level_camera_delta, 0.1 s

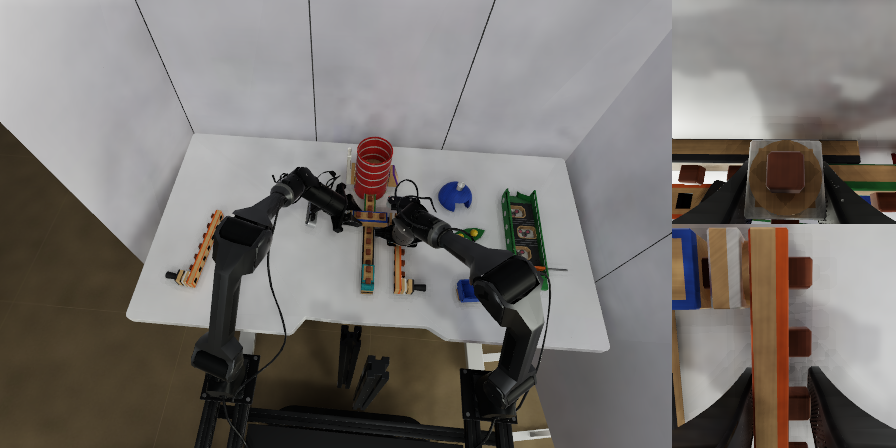R 177 964 495, 3 97 25, 100 -1 -7, 27. L 64 960 563, 70 71 -5, 7 0 100, 31. Camera 993, 1 87 49, 100 -1 0

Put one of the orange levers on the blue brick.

R489501501501500500473 L506500500500500500469
